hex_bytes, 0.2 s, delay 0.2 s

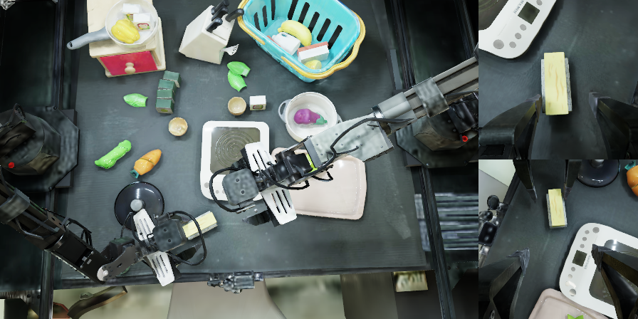R -5 739 98, -59 77 -25, -39 0 92, 67. L -110 845 42, 65 70 30, 44 -2 -90, 52. Camera 881, -1 97 24, 100 1 0

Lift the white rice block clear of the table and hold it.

80080080080080080002A7E87FB8368048078033D9
